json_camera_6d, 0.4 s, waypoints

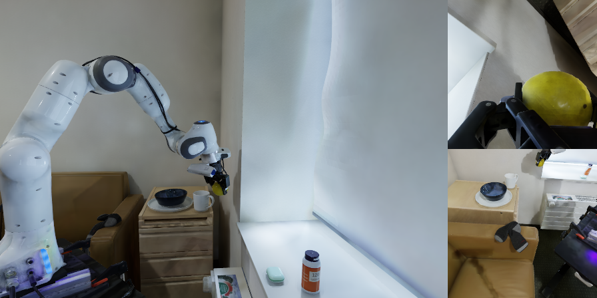R -19 197 1179, 20 90 39, -76 -11 64, 62. Camera 482, 1 -99 -13
{"arm": {"position": [-0.019, 0.197, 1.179], "rotation": [-0.621, 0.426, -0.659, -0.757, -0.106, 0.645], "gripper": 0.062}}

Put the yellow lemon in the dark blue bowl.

{"arm": {"position": [-0.157, 0.194, 1.365], "rotation": [-0.488, 0.429, -0.760, -0.860, -0.085, 0.504], "gripper": 0.023}}
